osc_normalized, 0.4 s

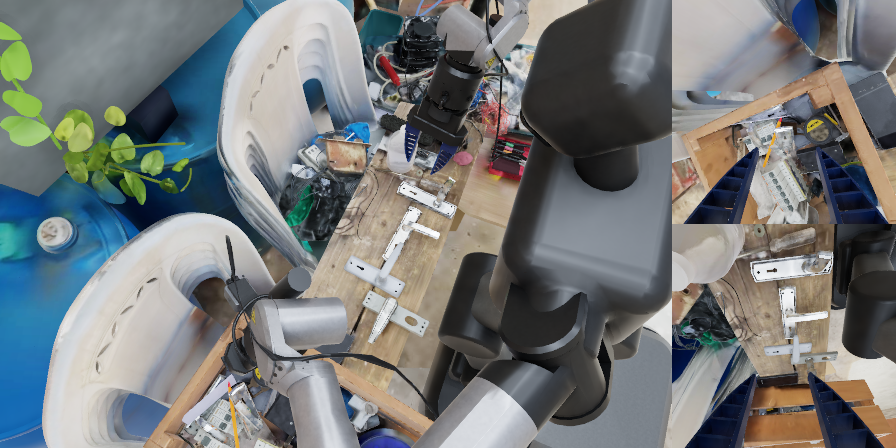R 236 -176 213, 6 41 -91, -98 22 3, 51. L 407 314 247, 35 11 -93, -54 -78 -30, 56. Camera 196 433 1295, 14 -36 -92, -94 -35 0

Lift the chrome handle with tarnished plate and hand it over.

[0.000, 0.000, 0.000, 0.000, 0.000, 0.000, -0.01, -0.021, 0.229, -0.363, -0.011, -0.066, 0.136, -0.10]
